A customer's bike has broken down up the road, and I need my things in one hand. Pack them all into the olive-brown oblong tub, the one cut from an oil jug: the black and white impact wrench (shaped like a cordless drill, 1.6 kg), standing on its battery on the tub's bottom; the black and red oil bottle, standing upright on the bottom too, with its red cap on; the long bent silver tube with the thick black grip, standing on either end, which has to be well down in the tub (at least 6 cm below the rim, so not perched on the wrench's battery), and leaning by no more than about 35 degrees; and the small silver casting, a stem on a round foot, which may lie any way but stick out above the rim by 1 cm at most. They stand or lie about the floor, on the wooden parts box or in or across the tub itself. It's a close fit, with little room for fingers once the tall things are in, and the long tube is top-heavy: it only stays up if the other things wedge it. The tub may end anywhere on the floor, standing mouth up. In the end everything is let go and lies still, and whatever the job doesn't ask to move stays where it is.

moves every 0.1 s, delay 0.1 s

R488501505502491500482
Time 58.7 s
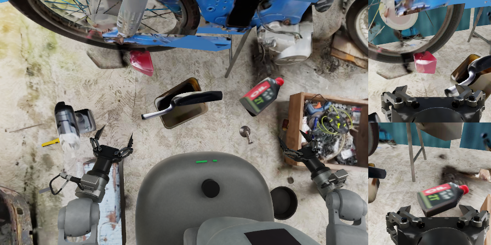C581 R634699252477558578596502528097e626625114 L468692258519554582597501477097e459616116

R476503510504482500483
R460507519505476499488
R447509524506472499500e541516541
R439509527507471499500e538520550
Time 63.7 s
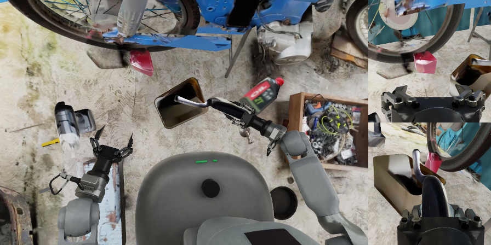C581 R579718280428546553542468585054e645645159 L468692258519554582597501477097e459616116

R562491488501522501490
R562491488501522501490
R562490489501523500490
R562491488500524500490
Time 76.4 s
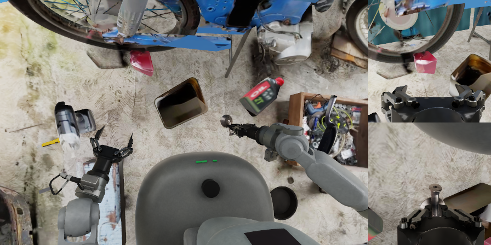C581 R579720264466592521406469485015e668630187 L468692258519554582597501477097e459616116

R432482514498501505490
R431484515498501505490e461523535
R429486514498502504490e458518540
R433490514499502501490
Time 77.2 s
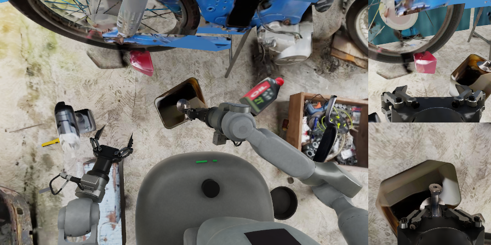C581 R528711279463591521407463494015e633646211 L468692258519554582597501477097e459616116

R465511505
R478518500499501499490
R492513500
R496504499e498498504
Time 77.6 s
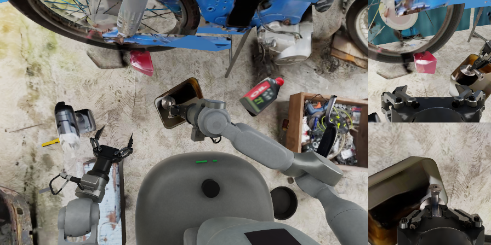C581 R516716281465591521406465497015e621647219 L468692258519554582597501477097e459616116

R498499500e502497504
hold
hold
hold
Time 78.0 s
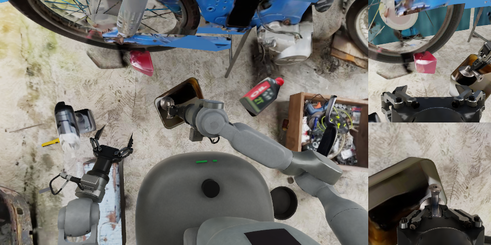C581 R515716281465591521406465497015e621646220 L468692258519554582597501477097e459616116

R500507499500496500490
R501514497499491500490
R504521499500494499490
R504523501e502495509
R501530498e498496508
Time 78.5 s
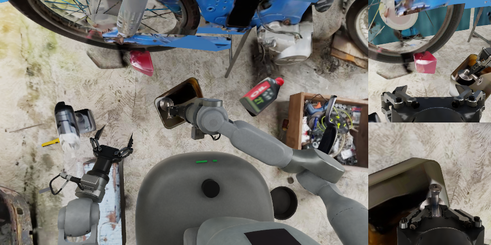C581 R515721281463591518407464490015e621645221 L468692258519554582597501477097e459616116

R502536500
R502539499
R500536497
R500530496
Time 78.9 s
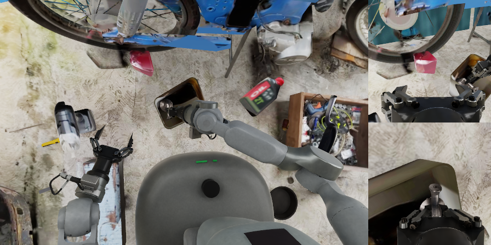C581 R515735281463591518407465490015e620645223 L468692258519554582597501477097e459616116

R500523497
R498514498
R496509498e494498505
R495505498e495497506
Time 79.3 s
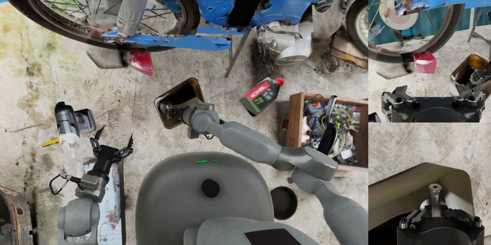C581 R515743281464592518407465490015e617645223 L468692258519554582597501477097e459616116

R496503500
R497501499
R498500499
hold
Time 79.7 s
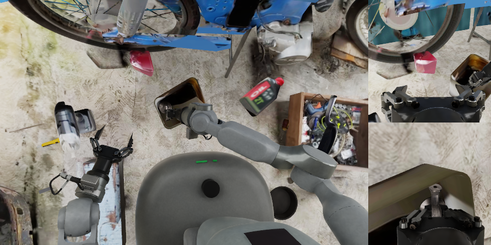C581 R514744280464592518407465490015e616645224 L468692258519554582597501477097e459616116

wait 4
R499500500500500500514
R499500500500500500513
R500500500500500500511
hold
hold
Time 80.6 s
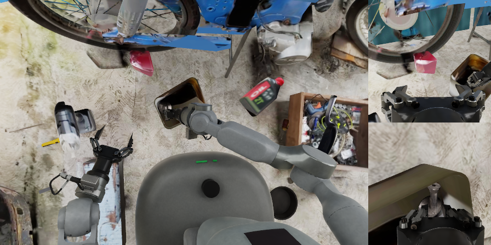C581 R514744280464591518407465490027e616645224 L468692258519554582597501477097e459616116

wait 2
R506487497 L488495495498496496500
R512473494 L475490491495491492500
R524460494495509505500 L465486488490490492500
R535456494490519509500 L463483487487490493500
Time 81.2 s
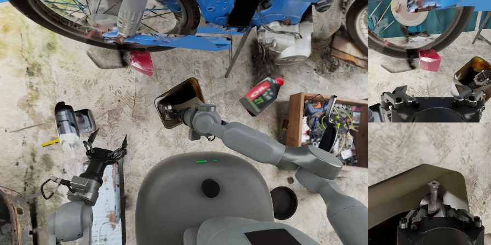C581 R517737279463591517407464493027e622644222 L462691255517558579599491485097e459614115

R548460502487525510500 L464482491486491496500
R551464506486527511500 L469485493485492498500
R557468509488527512500 L474486496487494500500e470485510
R560471507489527512500 L478488498490495501500e452461511
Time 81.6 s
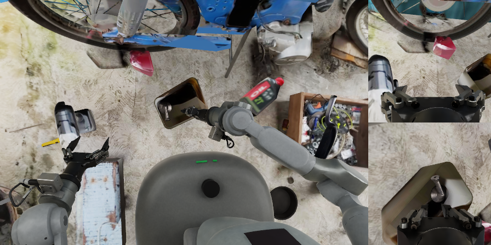C581 R535722277454588515419452533027e641643210 L448685251511574566599484502097e453610116

R564473506492525512500 L476493494490494503500
R563473505494523512500 L472494492490494505500
R566475503495522511500 L460498494491491508500e465462517
R565475503497521511500 L447502496492488511500e471473520
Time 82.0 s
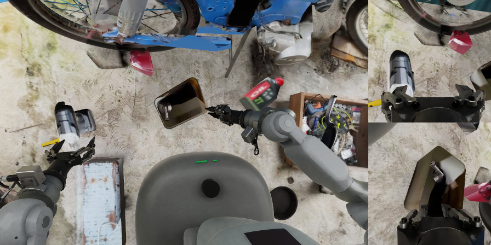C581 R558711277444580522447445564027e660636193 L437682250500583556598490514097e436595123

R566477501497521511500e538467453 L456518505494491509500
R566478501496520510500e534464456 L469531515497495507500
R560479502496518509500 L485534515499498503500e474494535
R555480503497517507500 L492530512e474485535
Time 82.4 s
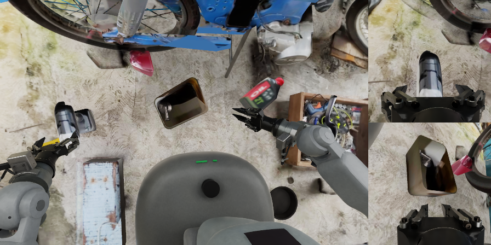C581 R580704275439572534476442578027e673625176 L422688253485585550597503525097e427592132

R544485500497513506500 L496518504
R535488500498510505500 L497507499
R519493500499505502500 Le494490507
R506498499 Le494490507
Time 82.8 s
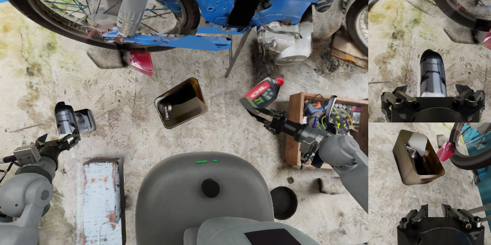C581 R599697274440567544499444583027e681612167 L420695256484585550597503526097e421588141

hold
hold
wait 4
L499511506
L498522512
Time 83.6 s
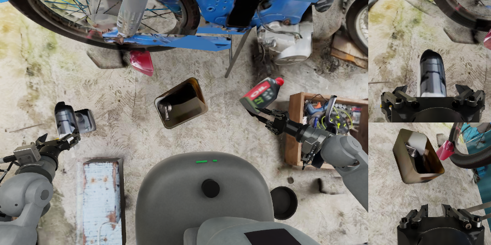C581 R599697274440567544499444583027e681610167 L420696257484585550597503526097e419585144

L497529513
L495530512e486498538
L495525509e489498532
L495520506
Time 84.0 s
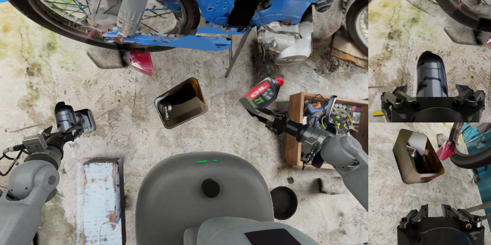C581 R599697274440567544499444583027e681610167 L419706263484585551597503526097e415586156

L499512502499500499460
L500504500499500499460
L501501499500500500460
L500501499500500500460
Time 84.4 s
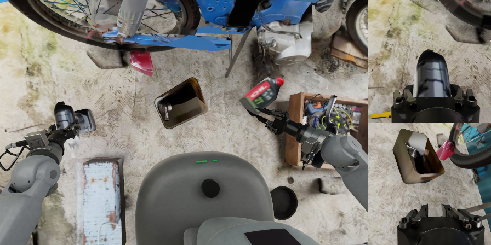C581 R599697274440567544499444583027e681610167 L418710265484585550597502526068e414587161

L500501499500500500460
L500501499500500500460
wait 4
L500497499
L500493499
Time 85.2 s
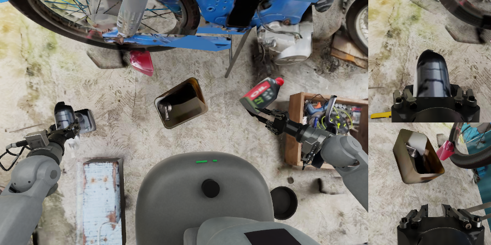C581 R599697274440567544499444583027e681610167 L418710265484585550597502526068e414587161

L500490500
L501487505
L505482513502502502490
L508478519503504504490
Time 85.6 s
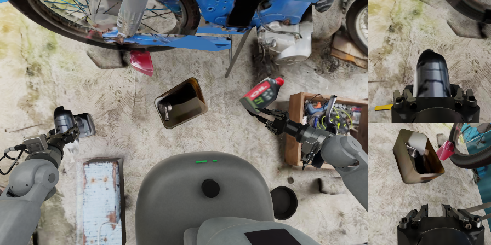C581 R599697274440567544499444583027e681610167 L418709260484587547596504526068e414585159

L517478527504503507490
L523480531504501509490
L531481532504501508490
L533483530504501508490
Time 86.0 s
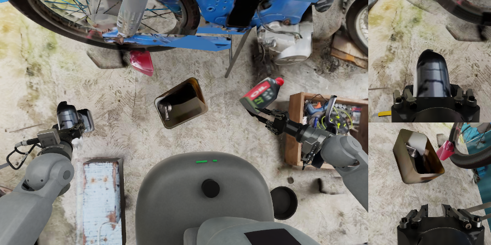C581 R599697274440567544499444583027e681610167 L424705266475584548596514525068e413587164

L537482532503501510490
L542481534503502511490
L550475539503506509490
L551471540503509508490
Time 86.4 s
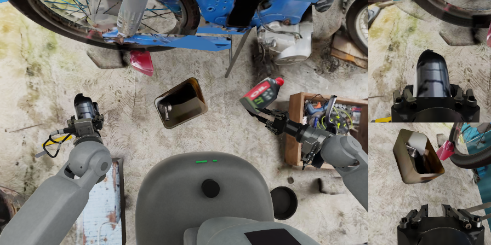C581 R599697274440567544499444583027e681610167 L439702273464580548593528523068e418605168

L548468538502512507490e508522533
L547467535501515505490e502509537
L543467530500517503490
L539468526499517502490
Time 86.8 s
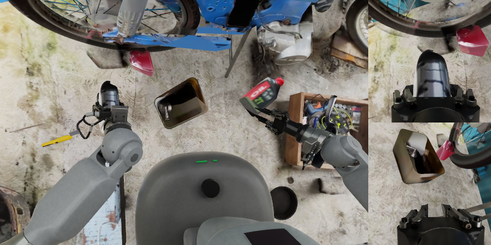C581 R599697274440567544499444583027e681610167 L461695283468579552594535504068e423614180

L533470522499516501490e482462545
L527471520501514501490
L523474517501513500490
L525476515500513499490e492463530
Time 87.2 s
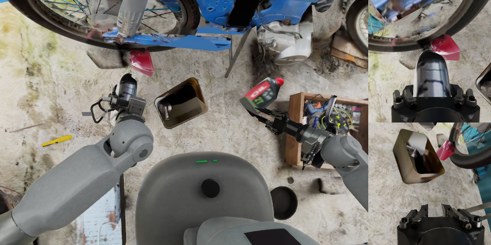C581 R599697274440567544499444583027e681610167 L475687288481582554592534482068e419604196

L523476514500512499490
L521476516501511499490
L523477515500511498490
L526477513500512497490
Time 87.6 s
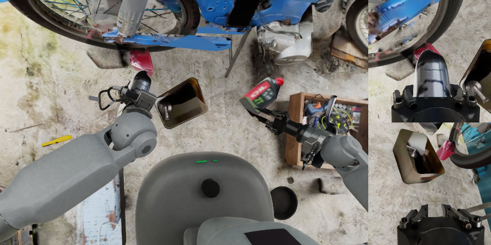C581 R599697274440567544499444583027e681610167 L486682290493585552589529464068e417591207

L530475514500514497490
L535474514500515496490
L544471515499517493490
L549471514499519492490
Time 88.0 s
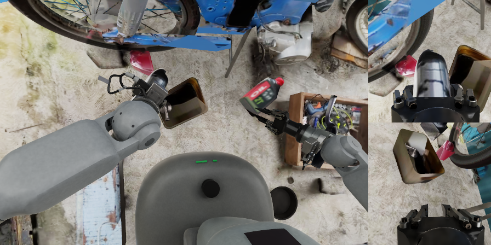C581 R599697274440567544499444583027e681610167 L500676291509588547581521445068e419578217

L553473514499519491490
L554476513499518491490e514481526
L550489511499515491490
L546499511500513490490
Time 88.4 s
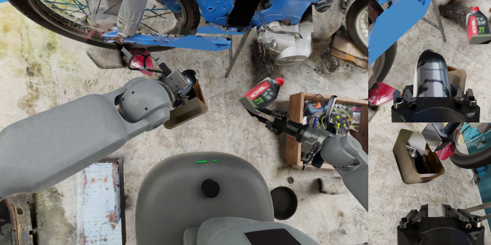C581 R599697274440567544499444583027e681610167 L521670292532588535565507424068e425569227

L526510509501507494490
L511516507501502497490e511496515
L504508506e507492510
L504495507
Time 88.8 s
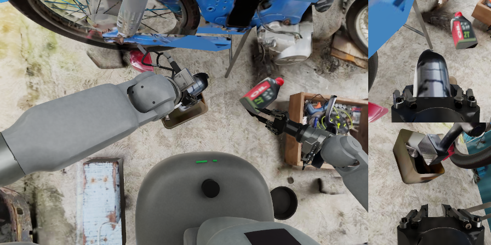C581 R599697274440567544499444583027e681610167 L530678292540587530558502418068e430569235

L507487509503500498490
L508487509503500498490
L508488507502500498490
L508488507502501498490
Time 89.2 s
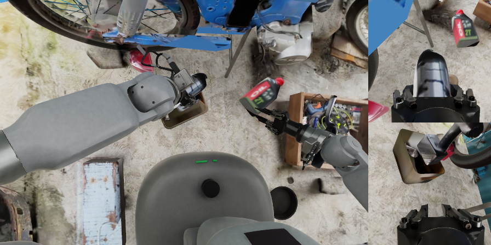C581 R599697274440567544499444583027e681610167 L529679293539587531558502419068e430569235

L507488507502501498490
L506488508503500498490
L506489508503500498490
L506489507502500498490
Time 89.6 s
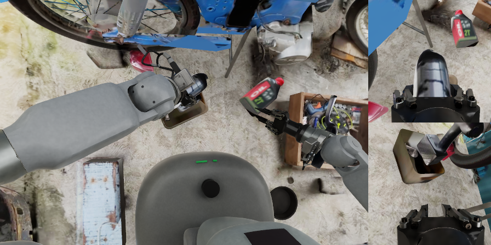C581 R599697274440567544499444583027e681610167 L529678293540587530558502418068e431568236

L507489507
L506489507502500498490
L506489507502500498490
L507489506502500498490
L507489506502500498490
L506489507502500498490
L507489507502500498490
L509489511503501499490
L512489515504501499490
L511489514504501499490
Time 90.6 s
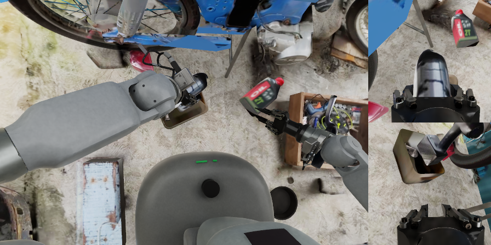C581 R599697274440567544499444583027e681610167 L530679293539587530558502418068e431568236

L508488511504500498490e507484507
L508498508503500498490e509487510
L507509507
L505521505
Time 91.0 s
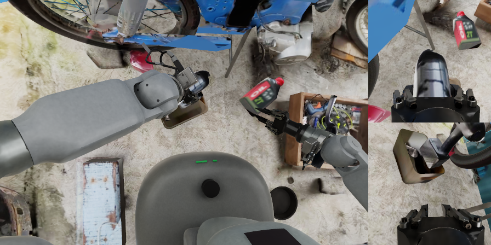C581 R599697274440567544499444583027e681610167 L531680295539586532557504418068e434566240

L504527506
L505525508
L506523508
L506516509502500498490
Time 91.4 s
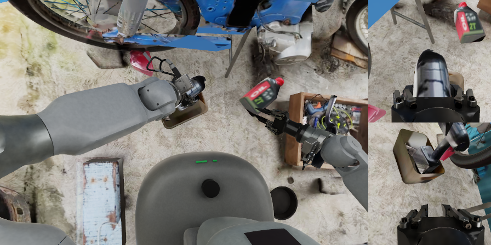C581 R599697274440567544499444583027e681610167 L531694295539587531557504418068e438572243

L506511508
L504504511502500498490
L502499512502500498490
L500494515502500498490
